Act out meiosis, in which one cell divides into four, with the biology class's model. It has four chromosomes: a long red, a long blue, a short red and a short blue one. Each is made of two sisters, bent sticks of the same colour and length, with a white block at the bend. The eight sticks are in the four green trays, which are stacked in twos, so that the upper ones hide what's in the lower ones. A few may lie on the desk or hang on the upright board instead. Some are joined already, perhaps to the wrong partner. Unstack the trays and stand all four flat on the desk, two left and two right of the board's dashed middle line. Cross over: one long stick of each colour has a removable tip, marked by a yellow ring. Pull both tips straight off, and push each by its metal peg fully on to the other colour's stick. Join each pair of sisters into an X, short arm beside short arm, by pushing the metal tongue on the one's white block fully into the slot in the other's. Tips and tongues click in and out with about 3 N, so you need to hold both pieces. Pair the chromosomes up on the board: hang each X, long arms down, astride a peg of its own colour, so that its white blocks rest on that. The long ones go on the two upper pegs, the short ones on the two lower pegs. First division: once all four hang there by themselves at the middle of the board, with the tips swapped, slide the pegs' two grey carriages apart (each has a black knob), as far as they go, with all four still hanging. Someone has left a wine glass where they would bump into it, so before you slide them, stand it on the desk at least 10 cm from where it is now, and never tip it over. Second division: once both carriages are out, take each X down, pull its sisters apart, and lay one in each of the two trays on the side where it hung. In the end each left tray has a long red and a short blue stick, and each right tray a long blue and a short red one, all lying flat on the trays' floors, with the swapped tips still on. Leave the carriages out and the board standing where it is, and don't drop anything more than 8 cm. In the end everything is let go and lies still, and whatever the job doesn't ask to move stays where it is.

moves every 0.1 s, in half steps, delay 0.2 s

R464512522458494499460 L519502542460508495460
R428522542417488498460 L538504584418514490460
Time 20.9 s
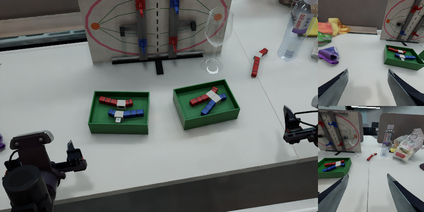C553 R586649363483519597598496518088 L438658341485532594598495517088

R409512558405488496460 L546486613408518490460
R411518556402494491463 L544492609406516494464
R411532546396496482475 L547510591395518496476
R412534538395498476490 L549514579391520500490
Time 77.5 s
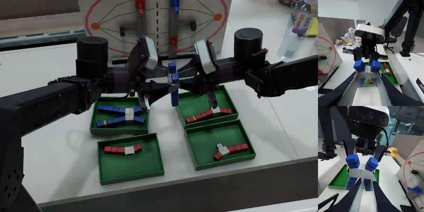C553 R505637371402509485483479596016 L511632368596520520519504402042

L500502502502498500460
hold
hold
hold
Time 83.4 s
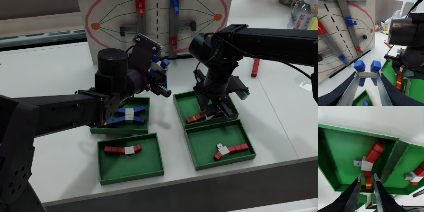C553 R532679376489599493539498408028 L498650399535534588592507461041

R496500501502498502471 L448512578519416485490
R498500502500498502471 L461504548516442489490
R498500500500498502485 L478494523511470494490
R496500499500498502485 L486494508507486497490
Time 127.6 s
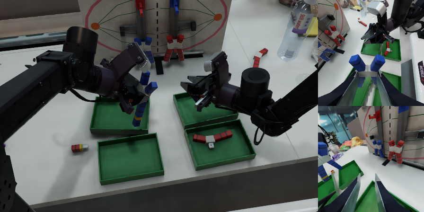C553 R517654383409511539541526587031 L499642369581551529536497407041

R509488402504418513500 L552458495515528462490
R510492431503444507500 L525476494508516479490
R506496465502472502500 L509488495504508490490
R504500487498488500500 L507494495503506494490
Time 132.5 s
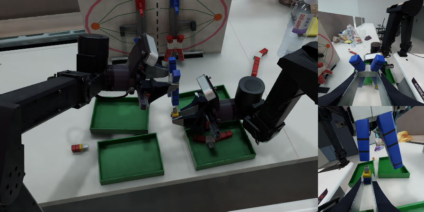C553 R509658359402500483483526595015 L511633368595525518519497402041

R542482525500512500490 L481534479481488527490
R585462551500526500490 L463566455460476556490
R595452563500530500490 L450590437452476581490
R582458555500526500490 L445602432454482594490
R552476531498516500490 L439604429460492603490
R528488517498508500490 L435600428465502610490
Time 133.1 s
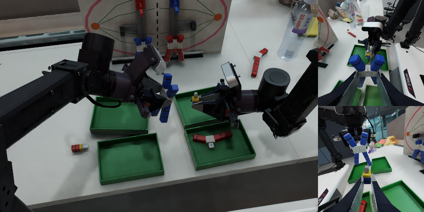C553 R524651369400500499499525597015 L504645359575564518534486407041

R510496504 L431598427472514615490
R504496503 L427594427476524618490
L431574440483526601490
L439556451488526583490
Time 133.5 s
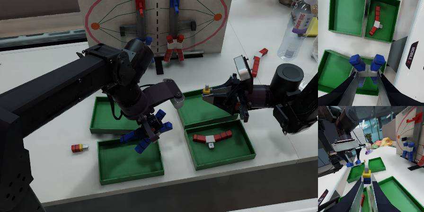C553 R527650370400500502502526597015 L495662346516599500533495406041

L458528473495516552490
L472510487497508528490
L479500494498502514490
L481502495498500510490
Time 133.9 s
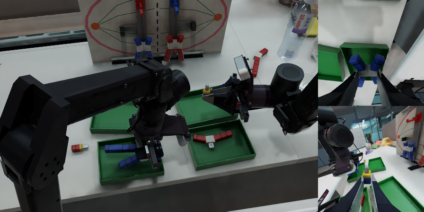C553 R527650371400500502502526597015 L489669341482598497522501402041

L483502493497500508490
L485502495499500508490
L485502495499500508490
L487502494497500506490
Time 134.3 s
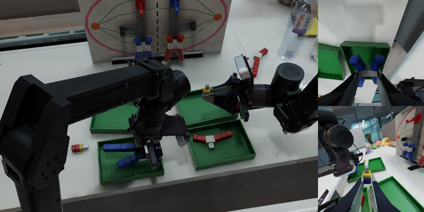C553 R527650371400500502502526597015 L489669341481598497522501402041

L493500495
L496500497
hold
hold
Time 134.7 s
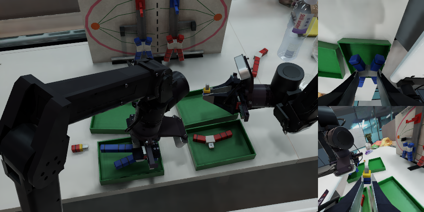C553 R527650371400500502502526597015 L487669340478598495522500402041

hold
R547496520500516500490 L500524500
R597492541500532500490 L500548498500500502490
R623488551500540500490 L502556500
R622486547502538500490 L503550505
R614488544502536500490 L505528505
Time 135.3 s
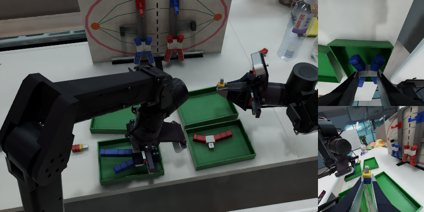C553 R545648379403500523522526594015 L486677339477597494522499402041

R608490543500536500490 L505510505
R576492529500524500490 L503502505502500498514
R550496519498516500490 L503502505502500498509
R519500505 L504502503502500498507
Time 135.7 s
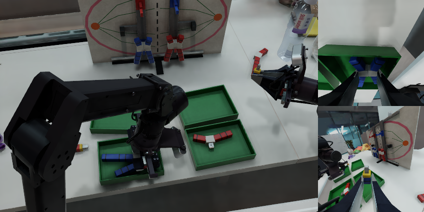C553 R563646386409500542541525588015 L486679339477597494522500402042

R506502501
L504468501500496500500
L506434503502492498500
L521438506509462497481
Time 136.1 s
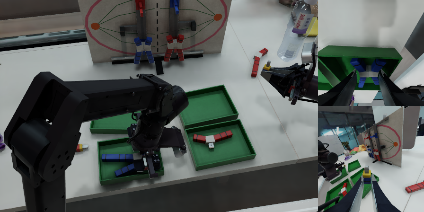C553 R566645387411500545543526586015 L487676341477597496523501403050

L537462506515432494481
L553486511517406493489
L558496514520394491500
L562498517518388489500
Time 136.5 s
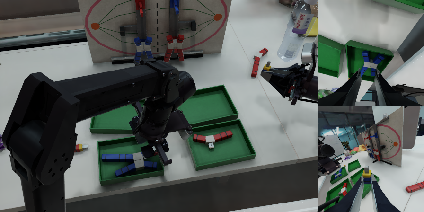C553 R566646387411500545543526586015 L495670343482598497561509421031

L564498517518386489500
L564498519516384487500
L564498519515384486500
L563498521511384486500
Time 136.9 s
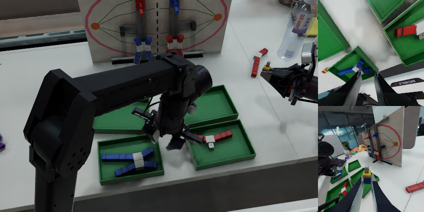C553 R566646387411500545543526586015 L505670346488599499595512472031

L566498519509384485500
L564498519507384485500
L564498519505384485500
L564498519503384484500
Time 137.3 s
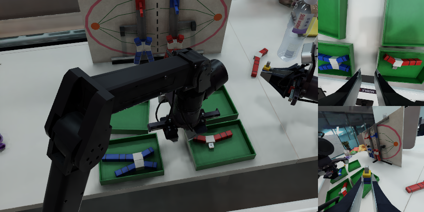C553 R566646387411500545543526586015 L517670351496600501591504542031

L564498519501386484500
L564496519497386483500
L564496519495386481500
L560498516491390482500
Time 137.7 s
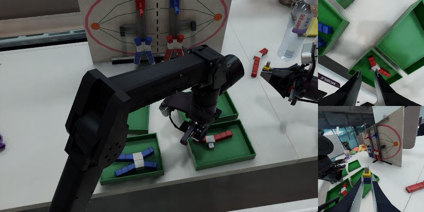C553 R566646387411500545543526586015 L530670356505600503532495594031

L558498514489394484500
L543498509490420488500
L526498502493446493500
L512496500497472495500
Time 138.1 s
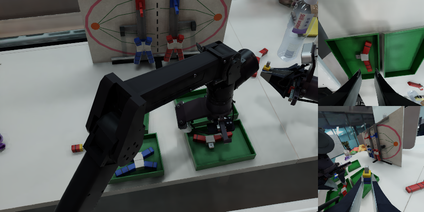C553 R566646387411500545543526586015 L539670359510599504479498598031

L506496499496488497500
L504498499
L503498496
hold
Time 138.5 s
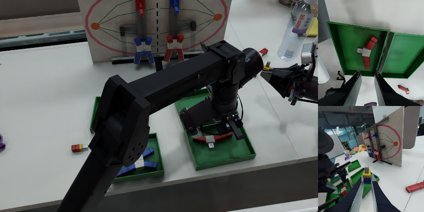C553 R566646387411500545543526586015 L540669359511599505467499595031

hold
hold
hold
hold
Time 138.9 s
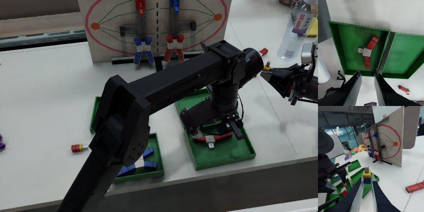C553 R566646387411500545543526586015 L541670359511599504467500594031

hold
L508514499502500498500
L514530498
L514536500503500496500
L510538502
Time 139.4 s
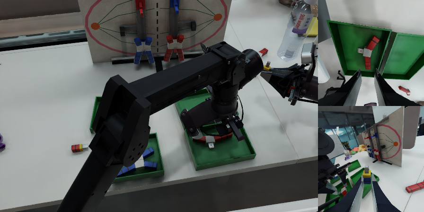C553 R566646387411500545543526586015 L541672358512599504467500594031

L506538503
L504536503
L502524502
L502510502
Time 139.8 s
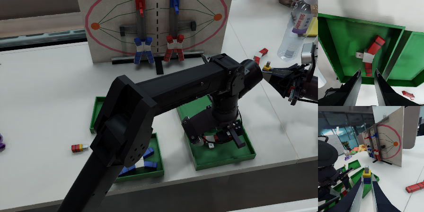C553 R566646387411500545543526586015 L542679358513599505467500594031

L502502502500502498470
L502502502500502500470
L502502502500500500484
L500502500500500500486
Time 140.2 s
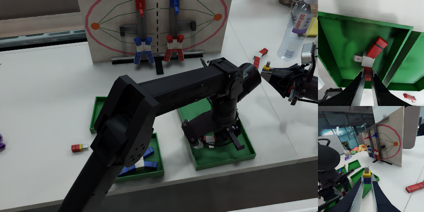C553 R566646387411500545543526586015 L542680358513599505467500594016

L500502500500500500486
L500502500500500500486
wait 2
L500468502500504498490
L498434502503506496490
L487422506507528485490
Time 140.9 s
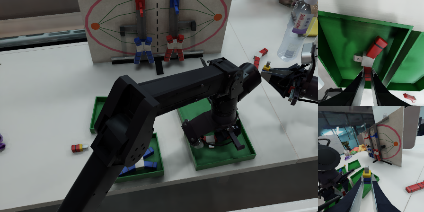C553 R566646387411500545543526586015 L542679358513599504467500595016

L475424506511550473490
L469436515521568463490
L470444519530578456490
L475444518542582454490
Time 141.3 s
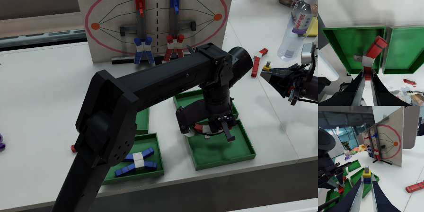C553 R566646387411500545543526586015 L537666360531595504497497600016

L479440517552582454490
L479438519564580456490
L478438521572580458490
R460502485500484500490 L476436520582576461490
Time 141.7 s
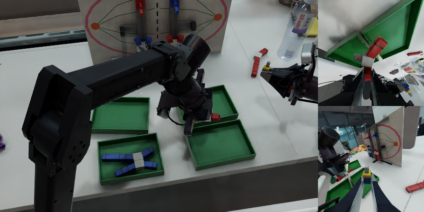C553 R566646387411500545543526586015 L531659362556583507535470589016

R420506470500470500490 L474436520587574464490
R399506460502462500490 L475434518597570468490
R399506460502462500490 L475434518603566469490
R401506461502462498490 L475434518608562472490
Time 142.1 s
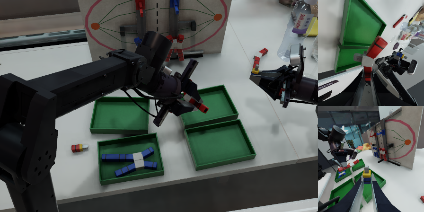C553 R553647382405500531530527592015 L524650365577563513554427542016

R401506461502460498490 L473432518614558475490
R402508459500460500490 L471432515619552478490
R402510459498462500490 L469432513625550481490
R403508459498464500490 L469432513628544485490
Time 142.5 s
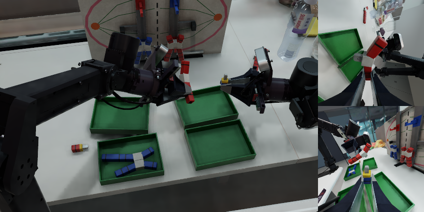C553 R533648375400500505505525597015 L518641368590540517544415470016

R405508461500466500490 L467432513628540487490
R416506471500478500490 L476442508607532490490
R426502479498488498490 L483454503585524492490
R451496492 L494474499548514494490
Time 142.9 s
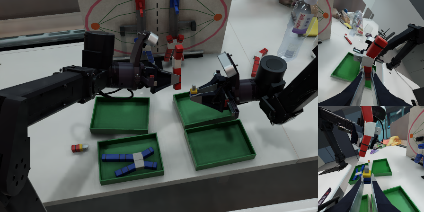C553 R515649368401500484484525596015 L511631371596521516524457413016

R468492499 L498486500523508496490
R484486501 L500492498511504498490
R489480502 L500492498506502499490
R496482501 L502490500
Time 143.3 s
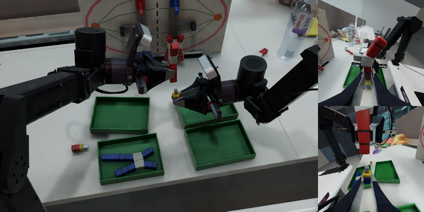C553 R507648366402501483484526595015 L510629371598516515518474405016

R498490502 L502490500
R500494502 L502490500
R500494502 L502492498
R500494502 L500494500
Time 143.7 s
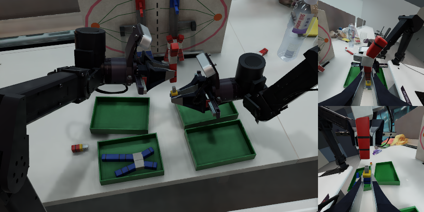C553 R507648367402501483484527595015 L510629371598516514518475405016

R500494500 L500496500
R500494500
hold
hold
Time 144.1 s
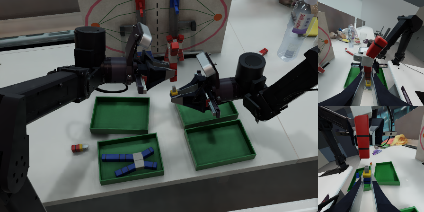C553 R507647367401501483484526595015 L510629371598515514518475405016

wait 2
R498494500
R498488500
R498486502500498502490
R496488501
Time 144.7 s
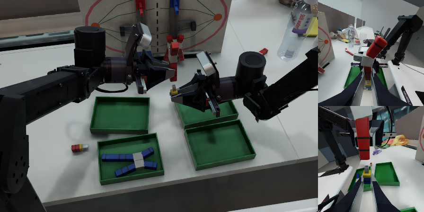C553 R507646367402501483484526595015 L510628371598515514518476405016

R496486499
R498488498
R498486500
R498488500
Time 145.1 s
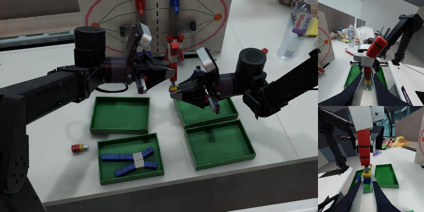C553 R506643367402500483483525595015 L510628371598515514518476405016

R500488500
R500488500
R500486502
R500486502
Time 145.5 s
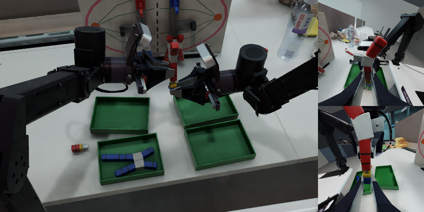C553 R506641368402500483483525595015 L510628371598515514518476405016

R500484502
R499480504 L500504498
R499478504 L502506498
R499482504 L502506498
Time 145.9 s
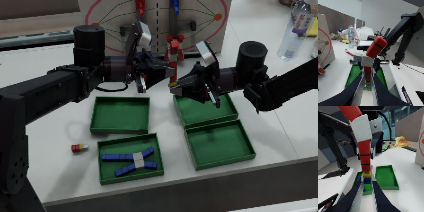C553 R506640368402501482483527595015 L510627371598515514517477404016

R500492502 L500506500
R500494502 L500506500
R500494502 L500506500
R500492502 L500506500
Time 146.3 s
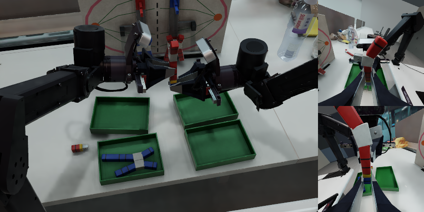C553 R506638368402501482483527595015 L510627371598515514517477404016

R500492502 L500504500
R500492502 L500504500
R500492502 L500504500
R500494502 L500504500
R500494502 L500504500
R498494502 L500504500
R498500500
R500508498 L500504500
R500508500502500502514 L500504500
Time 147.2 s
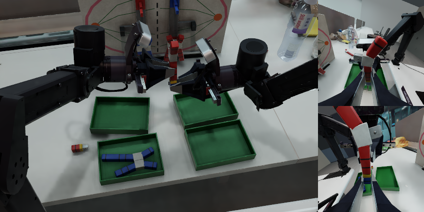C553 R506638368402501482482527595015 L510627371598514514517477404016

R500508500500500502514 L500506502
R500508500498500500511
R501522496491500494500 L499486504507502497490
R501524496491498494500 L499482504509502497490
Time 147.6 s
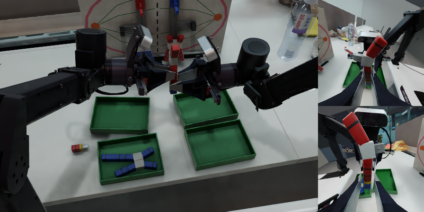C553 R506636368402498482482522596028 L511630371598517514518473406016

R501524496491498494500 L500484502507502497490
R501522496491498494500 L500490500
R501514496494498497500 L500494498
R501508496 L500496498
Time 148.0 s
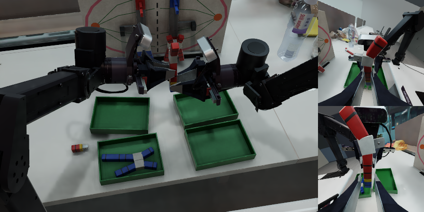C553 R506638368402499482482525595028 L511629371598515514518475405016

R536504504496500497500
R571502514496502497500
R587508535477522490500
R583518547460538483500
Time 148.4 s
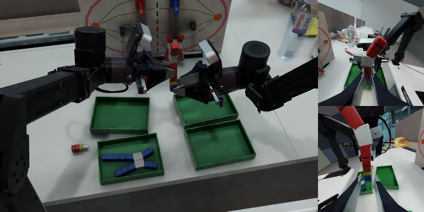C553 R512640370401500483484528594028 L511628371598515514517476405016

R579532562440558470500
R579542572430568460500
R582550577425574453500
R585556575426574449500
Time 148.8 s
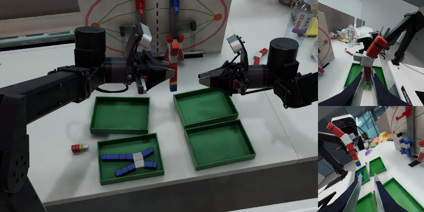C553 R528643381402516513520556580028 L511628371598515514517475405016

R587554572429572443500
R590556568429568439500
R592556564434564434500
R595562559435562428500
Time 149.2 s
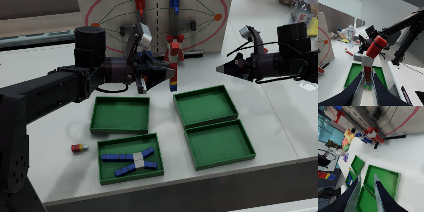C553 R543651396428558537569566531028 L511628371598515514517476405016

R596556555438556424500
R597552551440550423500
R590550544453538433500
R583546538461528445500
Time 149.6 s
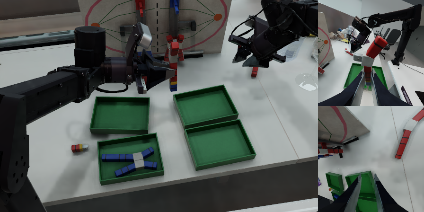C553 R562663413482596523595523478028 L511628371598515514517476405016

R568536540475516465500
R560530541487508482500
R545520534493502491500
R530514525497500495500
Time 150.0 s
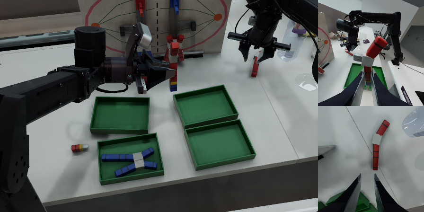C553 R572669421502599511594502467028 L511628371598515514517476405016

R515506509
R506500499
R503498496
R502498498
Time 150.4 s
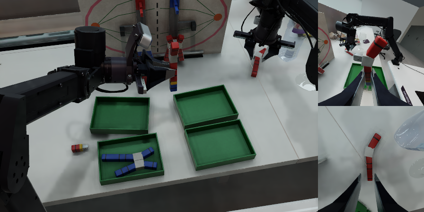C553 R576672425503599510594500466028 L511628371598515514517476405016

R502498498
R503498496
R503500496
hold
hold
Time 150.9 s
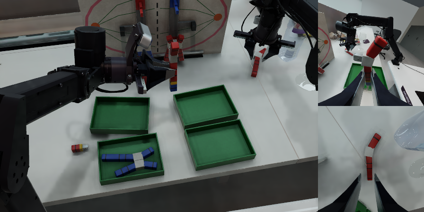C553 R576671424504599510594500467028 L511628371598515514517476405016

hold
hold
R502520498500498498500 L498500498
R505542497 L495500493
R502546502 L495500491
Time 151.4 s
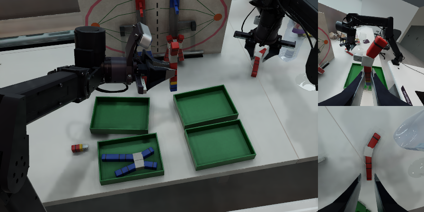C553 R576673424505600508594498467028 L511628371598515514517476405016

R498536510508500501500 L496504489
R498514512508500501500 L495506491
R498500510506500501500 L496506489
R499500506504500501472 L494506489
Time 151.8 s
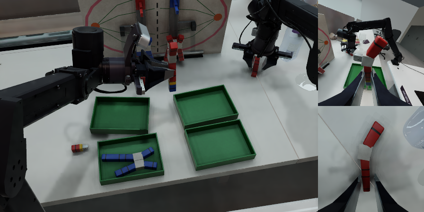C553 R577681423505599509595498468028 L510627370598514514517476404016

R499500504502500500472 L494506489
R502500502500500500485 L495506491
R502498502500500500485 L496508489
R498468500500500500485 L494508489
